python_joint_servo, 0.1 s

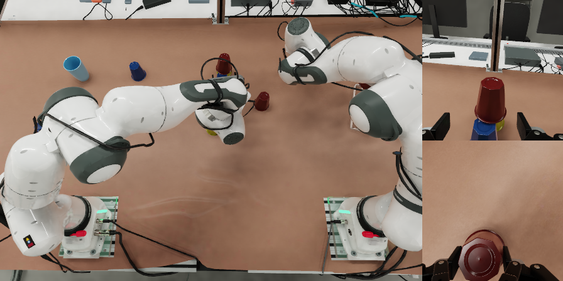R joints 41 38 -22 -105 -11 144 86, 646 -346 52, 19 -28 -94, -81 -58 1, 57. L joints -57 38 0 -100 95 125 -138, 546 -11 154, 93 7 -35, 9 -100 4, 88. Camera -52 24 1048, 33 2 -94, 0 -100 -2
right.servo_j([0.710, 0.657, -0.379, -1.831, -0.192, 2.521, 1.499])
right.gripper.move(0.057)
left.servo_j([-1.003, 0.666, 0.000, -1.746, 1.659, 2.175, -2.412])
left.gripper.move(0.088)

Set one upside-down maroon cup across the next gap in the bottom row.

right.servo_j([0.737, 0.568, -0.389, -1.852, -0.209, 2.454, 1.494])
right.gripper.move(0.018)
left.servo_j([-0.830, 0.360, -0.003, -2.082, 1.571, 2.564, -2.518])
